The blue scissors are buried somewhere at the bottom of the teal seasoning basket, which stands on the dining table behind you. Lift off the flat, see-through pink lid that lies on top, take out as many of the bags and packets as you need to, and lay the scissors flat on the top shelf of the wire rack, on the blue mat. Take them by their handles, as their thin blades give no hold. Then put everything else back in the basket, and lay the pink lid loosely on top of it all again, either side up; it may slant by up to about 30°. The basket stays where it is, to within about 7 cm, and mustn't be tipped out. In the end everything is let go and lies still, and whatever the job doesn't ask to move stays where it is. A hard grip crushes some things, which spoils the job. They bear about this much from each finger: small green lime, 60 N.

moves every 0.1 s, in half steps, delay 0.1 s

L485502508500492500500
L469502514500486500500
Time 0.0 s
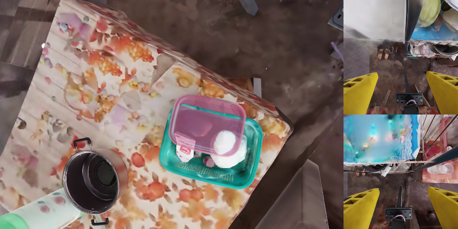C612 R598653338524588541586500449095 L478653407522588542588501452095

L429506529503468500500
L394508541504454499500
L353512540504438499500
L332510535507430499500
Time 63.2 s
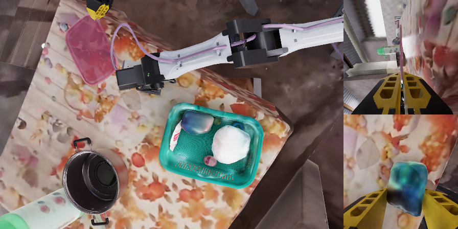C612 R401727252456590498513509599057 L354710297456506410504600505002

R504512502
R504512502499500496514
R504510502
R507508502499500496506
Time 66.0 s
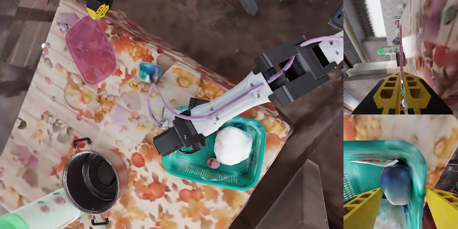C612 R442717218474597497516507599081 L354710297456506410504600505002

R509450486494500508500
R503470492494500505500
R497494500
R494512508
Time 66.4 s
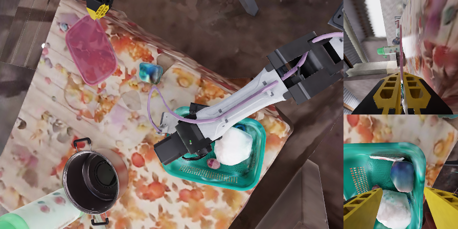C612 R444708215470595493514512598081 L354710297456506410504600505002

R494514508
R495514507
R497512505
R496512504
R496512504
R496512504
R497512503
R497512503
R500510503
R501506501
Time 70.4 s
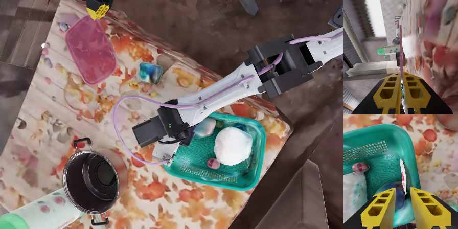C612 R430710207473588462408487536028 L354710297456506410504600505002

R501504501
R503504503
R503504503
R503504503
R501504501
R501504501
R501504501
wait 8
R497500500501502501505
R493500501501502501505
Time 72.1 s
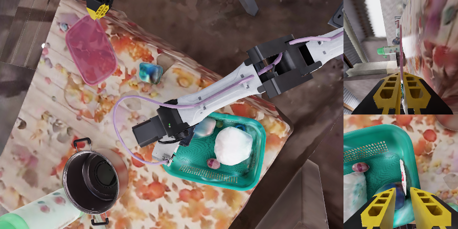C612 R430710207473588462408487536029 L354710297456506410504600505002

R483504502504504504516
R473506503504504507514
R467514502507506510517
R464520502505508512510
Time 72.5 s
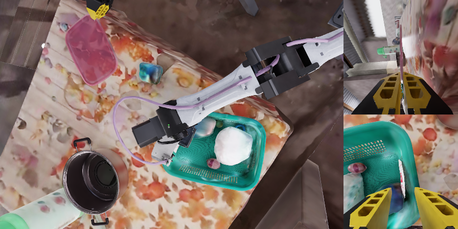C612 R428712207472589463408486536047 L354710297456506410504600505002

R463524501505508512507
R463532498505506512500
R460534501504506510500
R463532504504506507500
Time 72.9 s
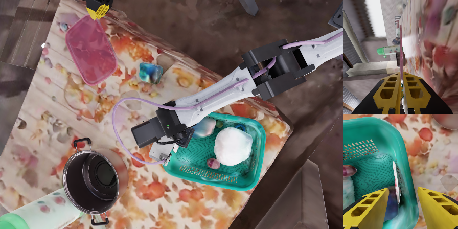C612 R424717207469589466409483538056 L354710297456506410504600505002

R459506505502506511500
R456482505501506513500
R463478509501506510500
R471482510501504507500
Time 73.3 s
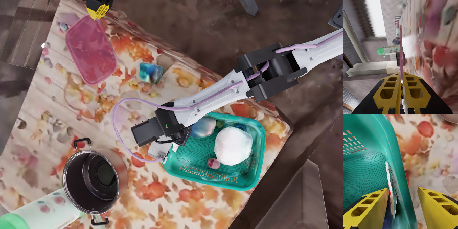C612 R420720207467588467410481539056 L354710297456506410504600505002

R484480512503506506500
R491472514503508506500
R505458520501514504500
R517444525501522501500
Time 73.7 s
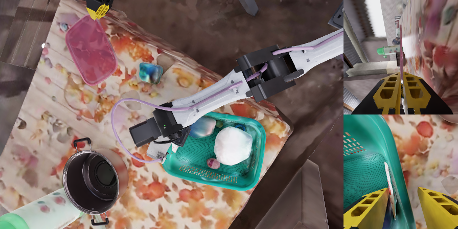C612 R420720208468589468410482539056 L354710297456506410504600505002

R528426528501528499500
R530406527500532500500
R526410520499530501500
R525424516497526503500
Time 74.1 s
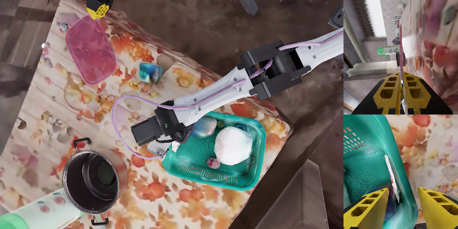C612 R424716212468591473414484549056 L354710297456506410504600505002

R516442509498518504500
R510456505498512504500
R503458500498508507500
R504460499498506507500
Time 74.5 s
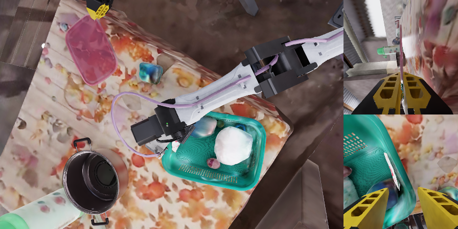C612 R426713214467591476418485555056 L354710297456506410504600505002

R503460497498504507500
R503458497498504507500
R500456494498502507500
R502464493498500507500
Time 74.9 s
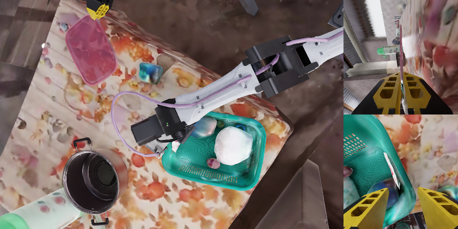C612 R426711214467591476419485557056 L354710297456506410504600505002

R502480493
R500494494
R499506499
R499508501
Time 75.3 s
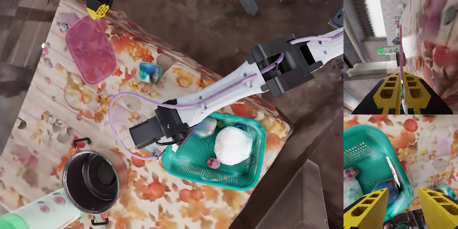C612 R426707213464590475419483557056 L354710297456506410504600505002

R499508501
R499508501
R499508501
R499508501
R499508501
R499506501
R499506501
R499506501
R497504500
R499504501
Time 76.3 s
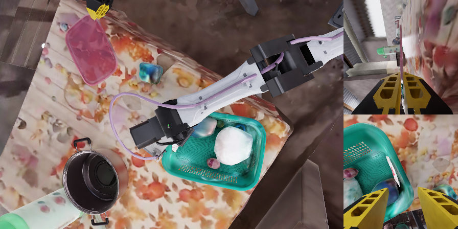C612 R426707213464590476419483557056 L354710297456506410504600505002

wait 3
R504506499502508496500
R510510496503516495500
R522518494505538490508
R535526488506556486508
R549532486508578488512
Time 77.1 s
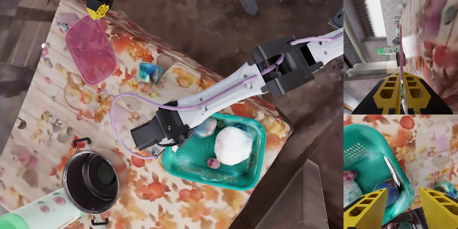C612 R427707213463591480425483564061 L354710297456506410504600505002

R556536487510592491509
R557536497511604498513
R558536507512608505509
R547524514511602515510
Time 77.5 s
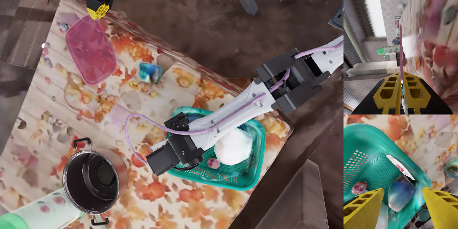C612 R436711208461592498454482587078 L354710297456506410504600505002

R540512518509596522507
R526504520509576522506
R519504524509560519500
R509504522508538512500
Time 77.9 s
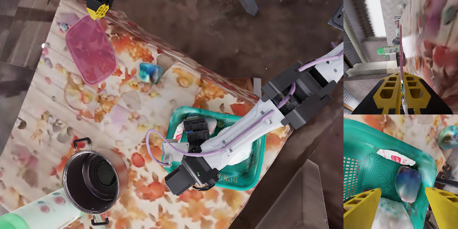C612 R442712207457589517493478597087 L354710297456506410504600505002

R503502521508524509500
R501502516507514505500
R501504513508510503500
R502504511508506500500
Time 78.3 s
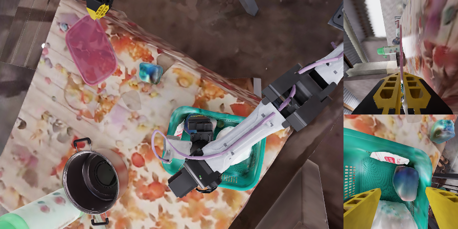C612 R442712208456587522506478597087 L354710297456506410504600505002

R504504510508504500500
R504506507507502502500
R504504504
R503504503
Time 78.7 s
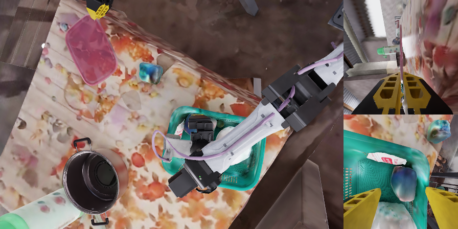C612 R442712209456586525508476597087 L354710297456506410504600505002

R504506502
R503506503
R503506503
hold
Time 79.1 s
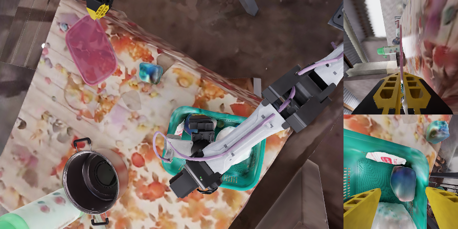C612 R442712210455586526508474596087 L354710297456506410504600505002

hold
R497496497
R496494496
R497494497
R497494497
R497496497
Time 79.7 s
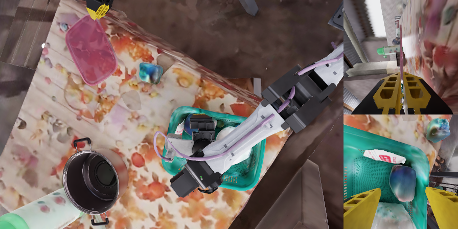C612 R443713210456586527508474596087 L354710297456506410504600505002

R497496497
R499496499
R499496499
R499496499
R499496499
R499496499
R497502500
R496508504
R493520507
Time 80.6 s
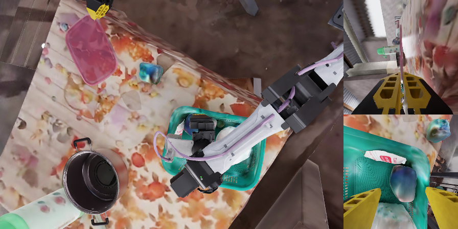C612 R442713210455586526508474596088 L354710297456506410504600505002

R491534514500502497500
R491546516500500497494
R486552515499500499494
R486556518
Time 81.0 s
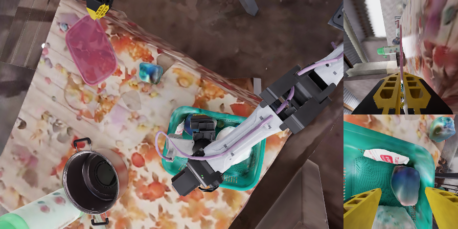C612 R442717210455585526507474596084 L354710297456506410504600505002

R482542513
R485532508
R491532508
R498534510
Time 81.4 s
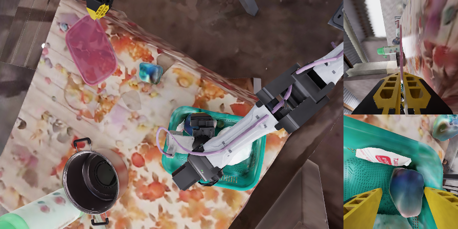C612 R440721210454585525508476597083 L354710297456506410504600505002

R499530511502500493500
R501530513502502493500
R501530513502502493500
R502528511502502493500
R501528513502502493500
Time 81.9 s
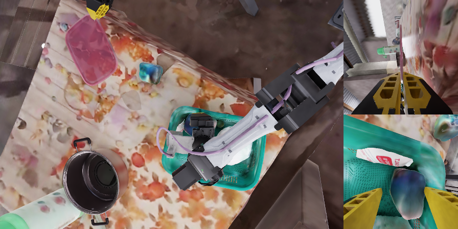C612 R440721210453585525508476597083 L354710297456506410504600505002

R502524511502500493500
R504522510502500493500
R504522510502502493500
R504522510502502493500
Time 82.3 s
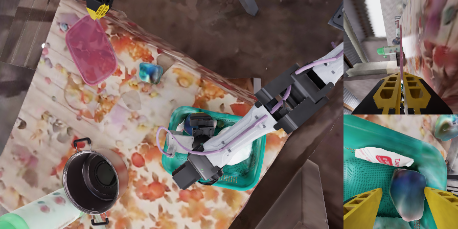C612 R439722210453585525507476597082 L354710297456506410504600505002

R504520510503502495500
R504520510503504495500
R504520510503504495500
R501520510506508495500
R501522510509512495500
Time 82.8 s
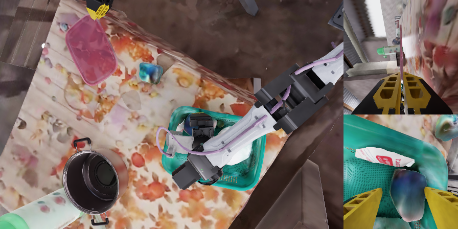C612 R439722210454585525507476597082 L354710297456506410504600505002

R501520513509514495500
R504520510509516495500
R507518510507514496500
R508518509507512496500
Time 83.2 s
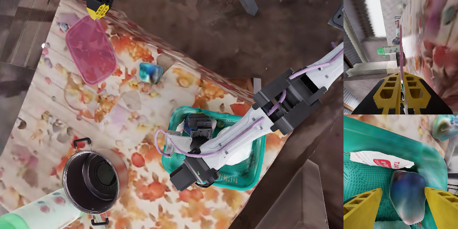C612 R438723211455584530511472595082 L354710297456506410504600505002

R511518509504508496495
R512518508504506496495
R511518506504506496494
R511518503502504496494
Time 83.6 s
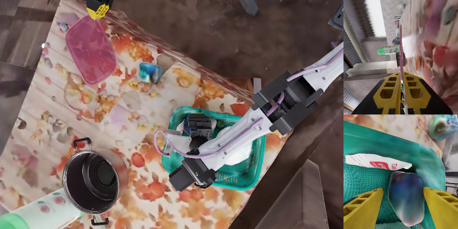C612 R438723212456583533514470594077 L354710297456506410504600505002

R511518501502504496494
R511518501500502494494
R511518498500502494494
R512518495500502494494
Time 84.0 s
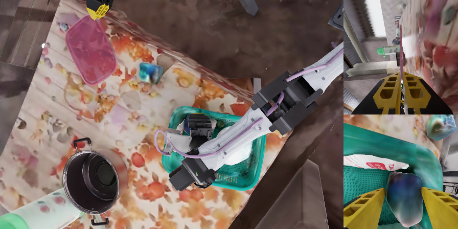C612 R438723212456583534515469594069 L354710297456506410504600505002

R510518493497502494494
R510518493497500494494
R512520492497500494494
R512520492497500494494
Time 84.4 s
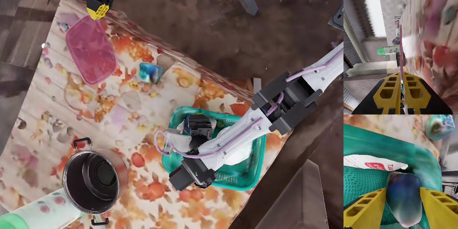C612 R438723213456583535516469594063 L354710297456506410504600505002

R512520492497500494494
R510518493497500494494
R510518493497500494495
R510518493
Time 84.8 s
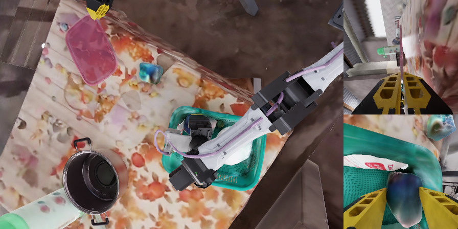C612 R438723213456583535516469594060 L354710297456506410504600505002

R510518493499500496507
R510516493
R510514493
R509510486
R510506481496500496500
R512502471495498497500
R512498462493494498500
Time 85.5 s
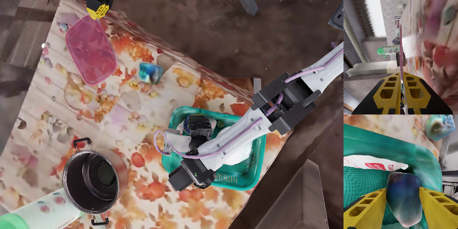C612 R437723213457583536516468593060 L354710297456506410504600505002

R509496457492494500500
R508492452489492502500
R508492449489492502500
R509492447486492502500
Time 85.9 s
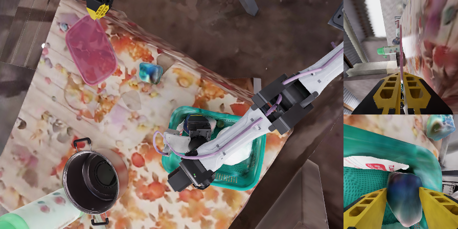C612 R437723212458583536516467593059 L354710297456506410504600505002

R508490449486492502500
R508492449486492502500
R510492451487492504500
R510492451487492504500
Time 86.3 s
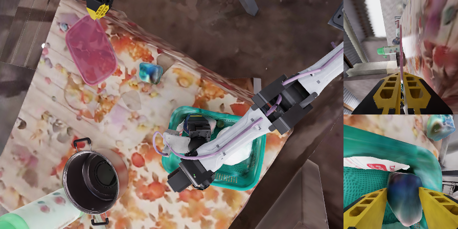C612 R437722212458583536516467593059 L354710297456506410504600505002

R510492451486492502500
R508492452486492502500
R508494455486492502500
R507492456486492502500
R506492459486494502514
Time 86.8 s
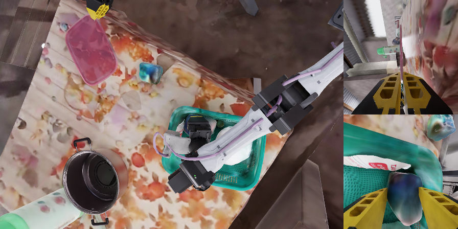C612 R437722212457583536515467593059 L354710297456506410504600505002

R508492464487494501500
R508488476487496501505
R510484493490498498500
R514468501485496495504
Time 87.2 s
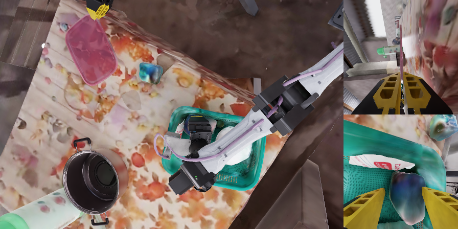C612 R438723210456583534515469594071 L354710297456506410504600505002

R517454507481496493500
R521438511471492488500
R516422515464492487500
R511416533455492486500
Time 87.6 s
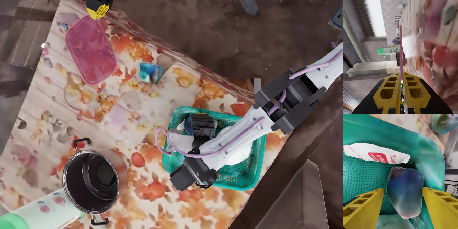C612 R442722211462588527511475596075 L354710297456506410504600505002

R504414553451492485500
R501428579451494482500
R498446593453494480500
R499470589461492484500
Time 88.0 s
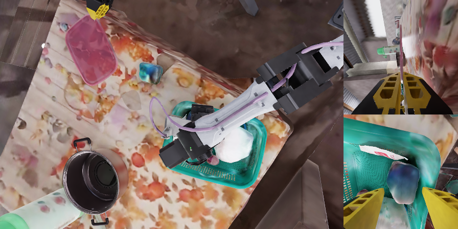C612 R444716218474596503509500600075 L354710297456506410504600505002

R503488578468490486500
R505498560482490489500
R507506550491492492500
R509510537499494493500
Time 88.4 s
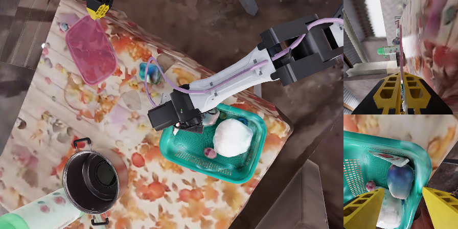C612 R443714227481596482509520598075 L354710297456506410504600505002

R511510533504494496500
R510510529509496498500
R508510530511496498500
R510510532511498498500
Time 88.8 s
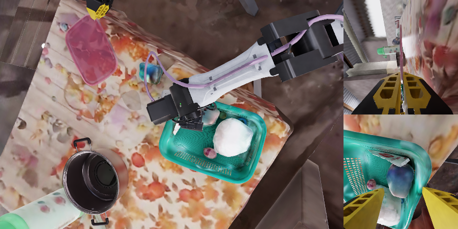C612 R443713227482596478507524597075 L354710297456506410504600505002

R510510532511498498500
R510510532511498498500
R510512532511498498500
R510512532511500498500
R508512533511500498500
R508508530510500496500
R507504526510500496500
R506492519507500496500
R504482513506500497500
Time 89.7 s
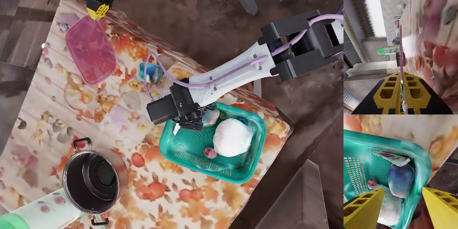C612 R443713227482596477506524597075 L354710297456506410504600505002

R504468513504502499500
R504454513503504500500
R508448530506508500500
R508440541505514503500
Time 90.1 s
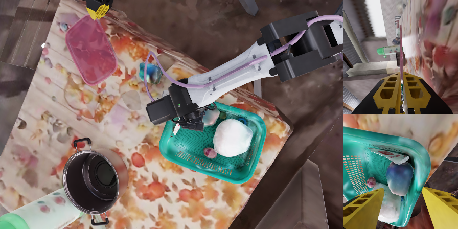C612 R445713227485596478507523597075 L354710297456506410504600505002

R512450562507518505500
R517454573508522509500
R516458569508520512500
R504456555506516516500
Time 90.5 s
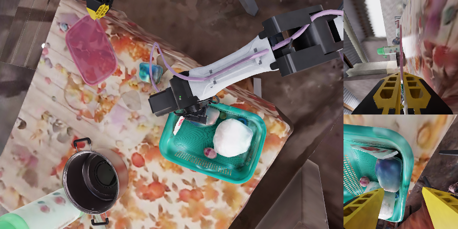C612 R449715234490598482516520597075 L354710297456506410504600505002

R487454533505510520500
R483456523505506520500
R482452519505504520500
R483448518503504519500
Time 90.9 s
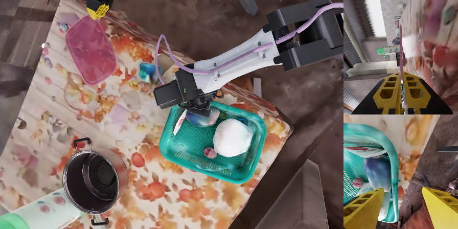C612 R451716238490598483520519596075 L354710297456506410504600505002

R485446516505504517500
R485444516505504517500
R485444516505504517500
R485444516505502517500
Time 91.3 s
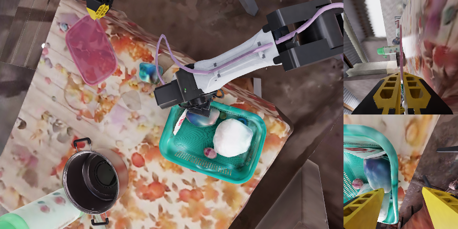C612 R450716238489598484521518596075 L354710297456506410504600505002

R488448514503502516500
R491460511502502511500
R495480507501500507500
hold
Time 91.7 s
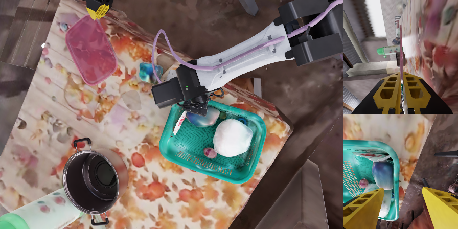C612 R449709240481597485520519596075 L354710297456506410504600505002

R500506500
R501506499
R501506499
R501506499
R501506499
R501504499
hold
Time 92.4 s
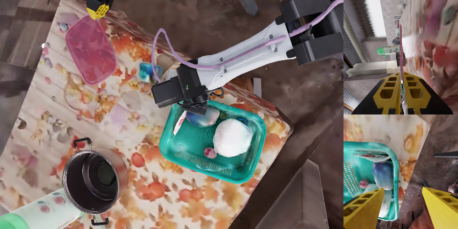C612 R448709240481597485521518596075 L354710297456506410504600505002

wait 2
R500508497
R500514497
R500526497
R499536496
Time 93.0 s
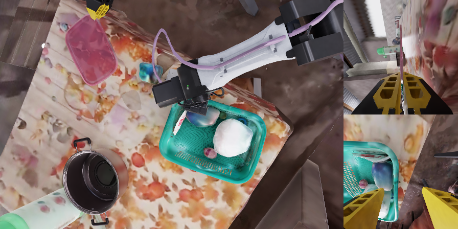C612 R449710240481597485520519596075 L354710297456506410504600505002

R497546494
R496550496
R496550498
R497546500
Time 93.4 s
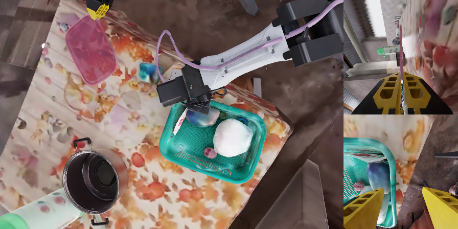C612 R449715240480597485520519596075 L354710297456506410504600505002

R496544501
R496542504
R496544501
R497548500
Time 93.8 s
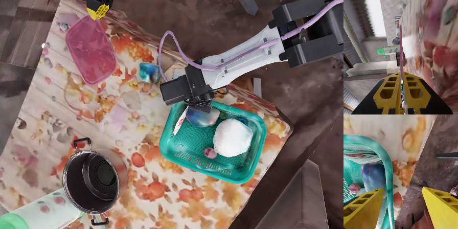C612 R449718241479597485520519596075 L354710297456506410504600505002

R497548497
R499546496
R499540496
R502534496
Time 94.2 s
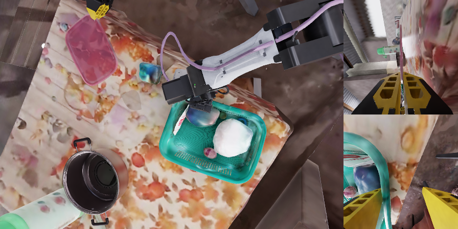C612 R448722241479597485520520596075 L354710297456506410504600505002

R503530497500500494500
R504528499500500494500
R507526499502500493500
R507526499502500493500
